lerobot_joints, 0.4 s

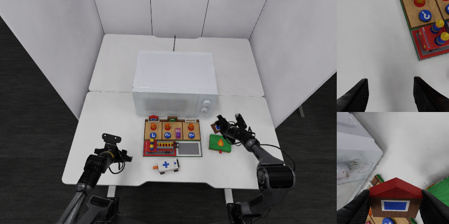R joints 4 94 -52 35 15 26, 410 -245 120, 59 20 -78, -61 -53 -60, 55. L joints -13 54 -35 -1 45 2, 226 260 192, 52 -11 -85, -21 -98 0, 50. Camera -93 47 1073, 52 -1 -85, 2 -100 2
{"right_j1.pos": 3.6, "right_j2.pos": 94.1, "right_j3.pos": -51.8, "right_j4.pos": 35.4, "right_j5.pos": 15.1, "right_j6.pos": 26.0, "right_grip.pos": 55, "left_j1.pos": -13.1, "left_j2.pos": 54.3, "left_j3.pos": -35.4, "left_j4.pos": -0.5, "left_j5.pos": 44.7, "left_j6.pos": 2.0, "left_grip.pos": 50}

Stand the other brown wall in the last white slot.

{"right_j1.pos": 23.9, "right_j2.pos": 101.4, "right_j3.pos": -50.4, "right_j4.pos": 54.1, "right_j5.pos": -17.7, "right_j6.pos": -15.7, "right_grip.pos": 44, "left_j1.pos": -13.1, "left_j2.pos": 54.3, "left_j3.pos": -35.4, "left_j4.pos": -0.5, "left_j5.pos": 44.7, "left_j6.pos": 2.0, "left_grip.pos": 50}
